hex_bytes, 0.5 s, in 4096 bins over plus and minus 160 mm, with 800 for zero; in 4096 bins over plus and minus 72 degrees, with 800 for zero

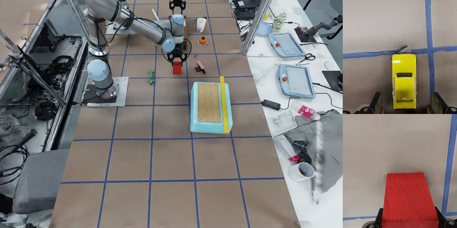R 32 933 934, 0 97 -26, 100 0 -1, 64. L 43 918 1543, 0 100 0, 100 0 -6, 70. Camera 997, -1 87 49, 100 1 0

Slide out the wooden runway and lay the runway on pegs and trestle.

7F87FB6CD800800800014800800800800800800338
